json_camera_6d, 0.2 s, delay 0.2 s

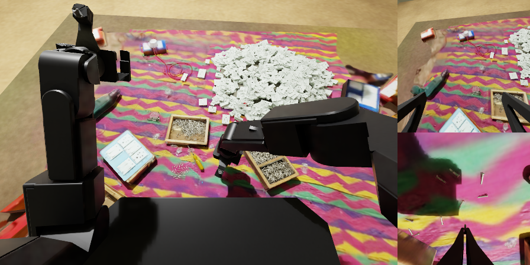R 114 118 749, 2 49 87, -91 -36 23, 3. L -238 -185 456, -9 -45 89, 99 6 13, 99. Base. Camera 751, -1 -49 -87
{"right": {"position": [0.114, 0.118, 0.749], "rotation": [-0.420, 0.794, -0.438, -0.907, -0.355, 0.226], "gripper": 0.003}, "left": {"position": [-0.238, -0.185, 0.456], "rotation": [0.112, -0.889, -0.445, 0.990, 0.061, 0.128], "gripper": 0.099}, "base": [0.000, 0.000, 0.000]}

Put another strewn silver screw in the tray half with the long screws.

{"right": {"position": [0.173, 0.123, 0.722], "rotation": [-0.428, 0.779, -0.459, -0.904, -0.364, 0.225], "gripper": 0.000}, "left": {"position": [-0.238, -0.185, 0.457], "rotation": [0.113, -0.889, -0.444, 0.990, 0.062, 0.128], "gripper": 0.099}, "base": [0.000, 0.000, 0.001]}
